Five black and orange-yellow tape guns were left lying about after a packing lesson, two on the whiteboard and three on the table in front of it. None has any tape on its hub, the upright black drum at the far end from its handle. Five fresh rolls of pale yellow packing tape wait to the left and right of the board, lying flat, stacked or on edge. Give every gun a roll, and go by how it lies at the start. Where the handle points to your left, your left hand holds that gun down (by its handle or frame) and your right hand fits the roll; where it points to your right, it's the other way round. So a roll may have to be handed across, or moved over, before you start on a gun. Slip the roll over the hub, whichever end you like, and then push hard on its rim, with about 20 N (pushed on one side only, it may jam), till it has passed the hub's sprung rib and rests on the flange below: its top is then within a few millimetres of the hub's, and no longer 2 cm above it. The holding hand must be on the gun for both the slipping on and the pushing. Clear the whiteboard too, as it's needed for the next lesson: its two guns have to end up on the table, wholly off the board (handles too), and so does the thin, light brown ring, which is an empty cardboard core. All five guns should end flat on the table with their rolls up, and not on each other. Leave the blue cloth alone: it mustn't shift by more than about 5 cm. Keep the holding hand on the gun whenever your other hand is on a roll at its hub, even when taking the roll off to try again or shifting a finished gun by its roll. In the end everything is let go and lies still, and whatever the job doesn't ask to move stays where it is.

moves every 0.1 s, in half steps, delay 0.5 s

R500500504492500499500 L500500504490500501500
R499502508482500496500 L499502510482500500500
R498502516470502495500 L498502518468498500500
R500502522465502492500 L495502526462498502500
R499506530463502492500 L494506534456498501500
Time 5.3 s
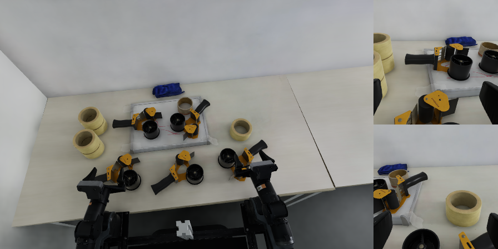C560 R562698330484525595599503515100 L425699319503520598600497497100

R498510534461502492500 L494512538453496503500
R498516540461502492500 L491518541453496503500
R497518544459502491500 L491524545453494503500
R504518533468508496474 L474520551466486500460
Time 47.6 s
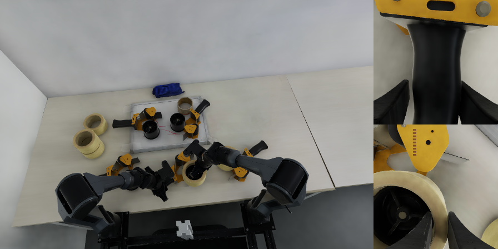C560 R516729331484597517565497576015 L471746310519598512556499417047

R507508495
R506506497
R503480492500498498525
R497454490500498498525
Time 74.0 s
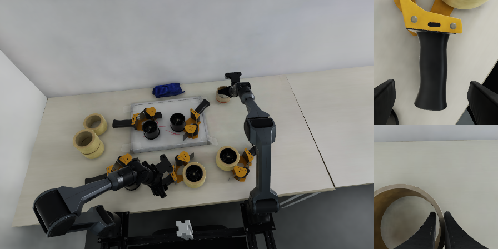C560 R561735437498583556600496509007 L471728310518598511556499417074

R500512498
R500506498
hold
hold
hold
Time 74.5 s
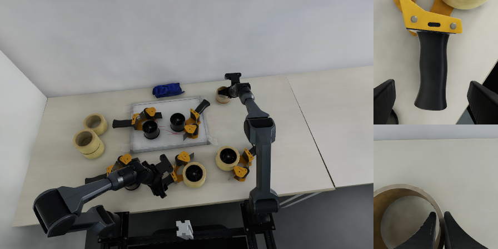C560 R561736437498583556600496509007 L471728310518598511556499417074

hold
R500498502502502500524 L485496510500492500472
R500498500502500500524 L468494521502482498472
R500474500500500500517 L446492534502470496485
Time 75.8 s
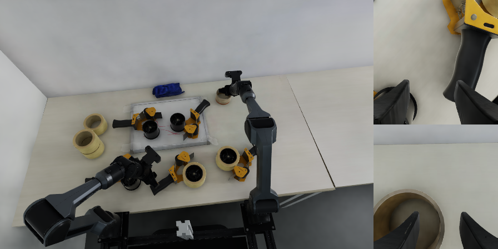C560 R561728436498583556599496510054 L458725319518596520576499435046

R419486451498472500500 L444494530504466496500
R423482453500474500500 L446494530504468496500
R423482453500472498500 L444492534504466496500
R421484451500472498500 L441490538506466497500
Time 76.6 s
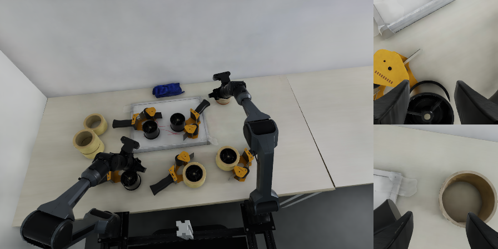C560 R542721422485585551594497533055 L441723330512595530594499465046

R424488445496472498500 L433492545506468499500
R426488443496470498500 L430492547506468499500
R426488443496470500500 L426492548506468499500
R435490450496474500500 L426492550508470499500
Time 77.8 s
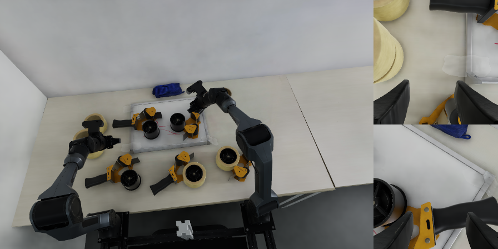C560 R511716403467586540574496568055 L408716353494589545599499516046

R495498493 L472500519502490500500
R496496496 L476500517502492500500
R496496498 L476500515502492500500
L476502513502492498500
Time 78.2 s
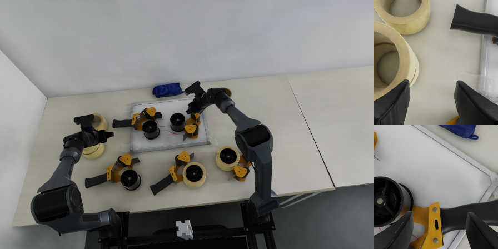C560 R510716402467586539573497568055 L400715359490588546597499524046

L481502512502494498500
L481502512502494498500
L483502512
L485502512500494498500
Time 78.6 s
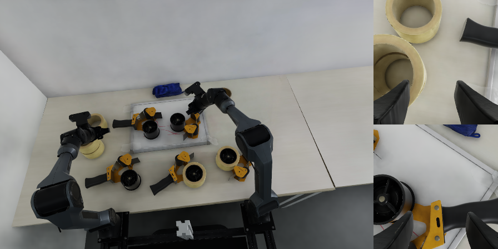C560 R510716402467586538573498569055 L396714361487587547596499528046

L491504509
L495504506
L498506502
L498506502
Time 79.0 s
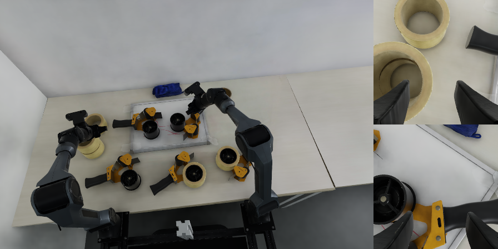C560 R510716402467586538572498569055 L393713363486587547595499530046

L498508502
L498508502
L498506500
hold
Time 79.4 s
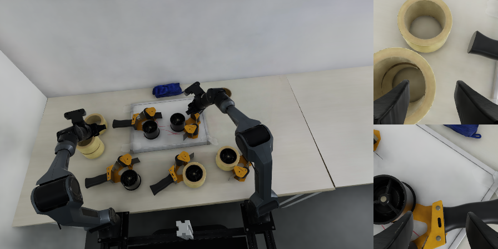C560 R510716402467586538572498569055 L392713364485587548595499531046

hold
hold
hold
R500520502
R498542502
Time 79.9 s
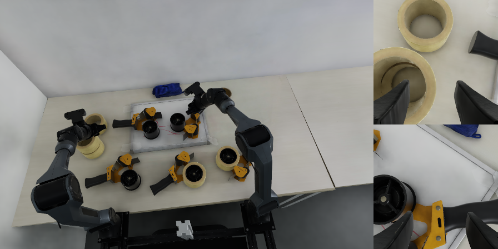C560 R510716402467586538572498569055 L392714364486587547595498532046

R498558502
R498572502
R500574500
R500570500
R502552498
R502534498
R502520498
R502516500
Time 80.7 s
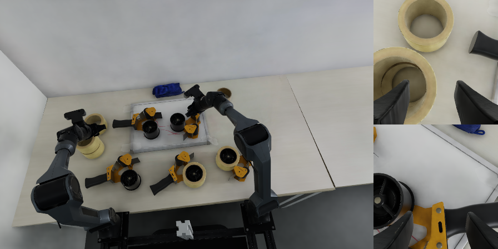C560 R509723402466586538572498569055 L392714364486587547595498532046

R504516498498500498460
R504516498498500498460
R504514498498500498460
R504512498500500498478
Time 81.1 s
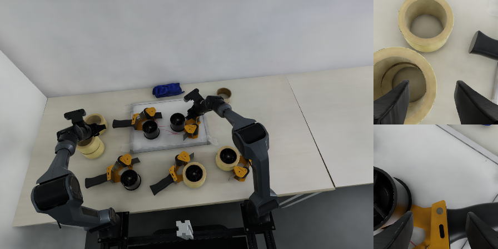C560 R509728402466586538572498569055 L392714364486587547595498532046

R504512498500500498478
R504510498500500498478
R504486500
R504462500
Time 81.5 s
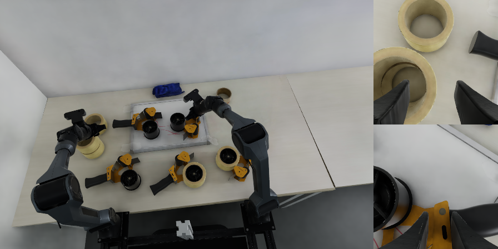C560 R508728402466586538572498569023 L392714364486587547595498532046

R504422498
R504384500
R502362504
R496346514509504507490
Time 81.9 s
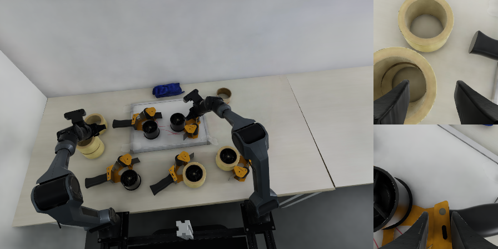C560 R508728402466586539572497569023 L392714364486587547595498532046

R496374516511504507490
R498410514509504507490
R501436510509504507490
R501444510509504507490
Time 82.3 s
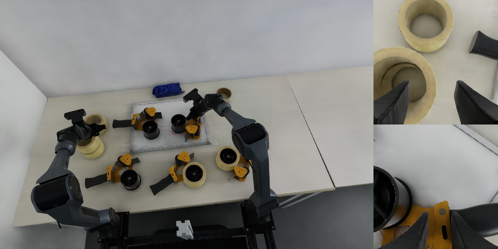C560 R509723399469589532570498571023 L392714364486587547595498532046

R501444510509504507490
R501444510509504507490
R499450510509504505490
R497462508508502505490
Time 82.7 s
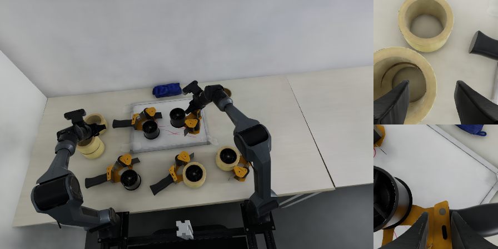C560 R509714400469589533570498571023 L392714364486587547595498532046

R498480504
R500494502
hold
hold
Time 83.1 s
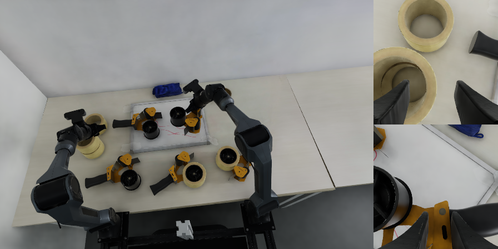C560 R509710401468588536572498570023 L392714364486587547595498532046

R500504496500508500490
R503508494500516500490
R505514489500530500490
R504518484500538500490
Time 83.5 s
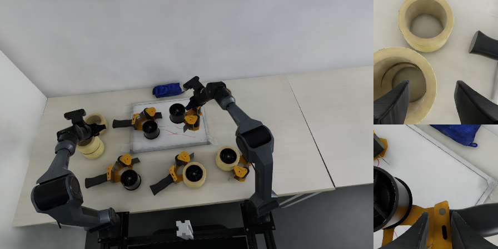C560 R509707402467587538572497569023 L392714364486587547595498532046

R502520482502542500490
R504518482502544500490
R506516485504544498490
R506516485504544498490
R506516485504544498490
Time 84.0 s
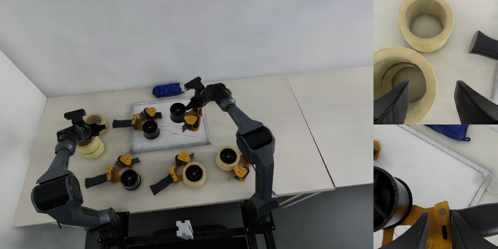C560 R511709400473587541581498558023 L392714364486587547595498532046

R506516485504544500490
R506518485504544500490
R510520481502544498490
R510536481500538496490
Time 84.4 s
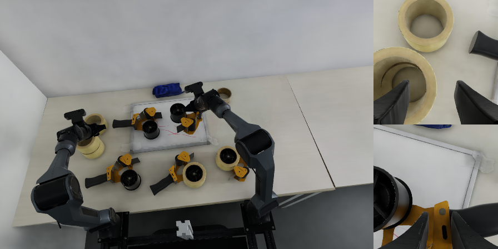C560 R512711397486587546594496535023 L392714364486587547595498532046

R510554483498532496490
R508552487499520494490
R507554491499510494490
R505548494499502494490
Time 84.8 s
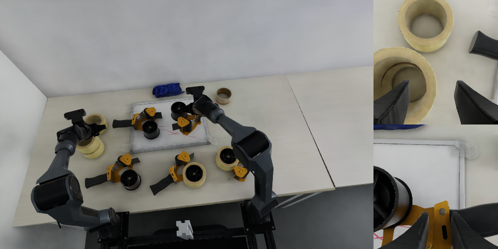C560 R513713394498586550600497509023 L392714364486587547595498532046

R500546496
R498536498500496496490
R498534498500496496490
R498530498501494494490
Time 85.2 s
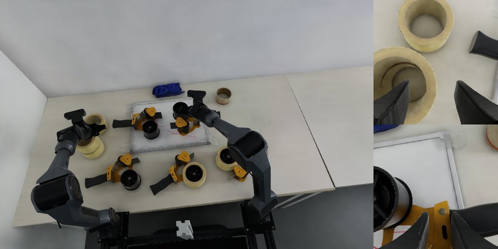C560 R514719392506586550600497493023 L392714364486587547595498532046

R498532496501494494490
R498534496499494494490
R498534496499496494490
R498532496498496496490
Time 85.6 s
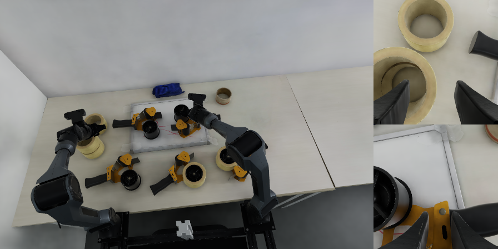C560 R514723392506586550600497492023 L392714364486587547595498532046

R500526496500496496490
R499520494500496496490
R499516494499494494490
R499516494499494494490
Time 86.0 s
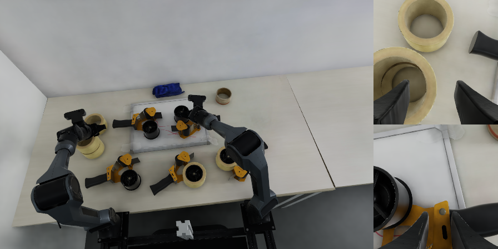C560 R514726392507586550600497492023 L392714364486587547595498532046

R501516494499494494490
R501516494499496494490
R498514496498496496490
R498508498
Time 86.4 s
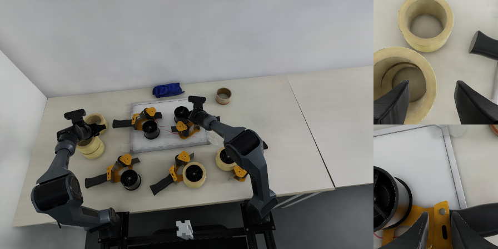C560 R514727392506586550600497492023 L392714364486587547595498532046

R500506498
R500506498
R500506498
R500506498
R500506498
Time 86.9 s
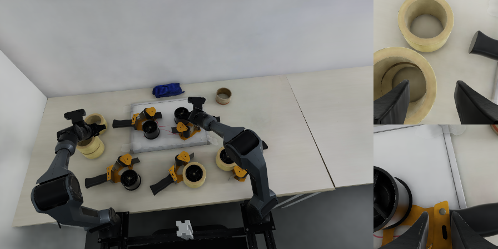C560 R514728392507586550600496493023 L392714364486587547595498532046

R500504498
R500504498
R500504498
R500504498
R500504498
R498504498
R498504498
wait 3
R500502498500500498534
R500502498500500498534
R500502498500500500527
R508500501498502498508
R512500501
R512500501
R510500501
R510470501
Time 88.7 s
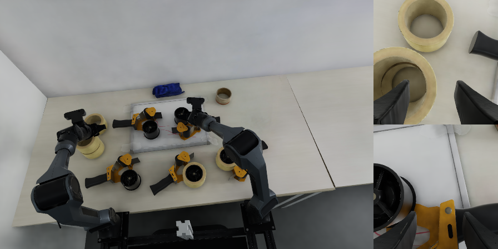C560 R512728391505586551600496496054 L392714364486587547595498532046

R508442503498504502500
R506438501493514511500
R504444500487524523500
R504462498481532530519
R504474498478534532519
R504482496478534532510
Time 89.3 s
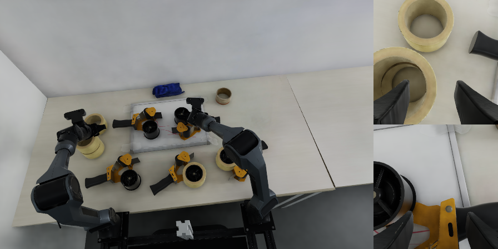C560 R513727391507587550600495495055 L392714364486587547595498532046

R504488496478532532500
R502492496478532532500
R502496498478532534500
R500498498478534534500
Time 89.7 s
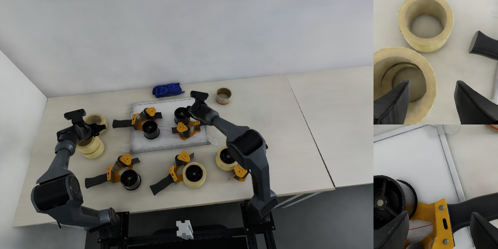C560 R515720391503591540597506479072 L392714364486587547595498532046

R500498498478534534500
R500498498478534532500
R500496498478536532500
R500498498476536534500
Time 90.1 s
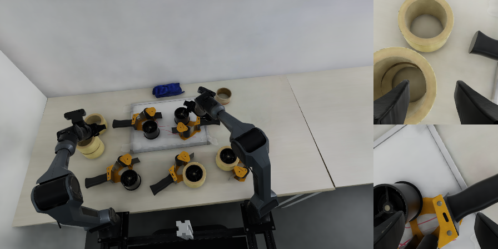C560 R516719391493595529590518460073 L392714364486587547595498532046

R500498498476536534500
R500498500478536534500
R500498500478534534500
R500498500478534534500
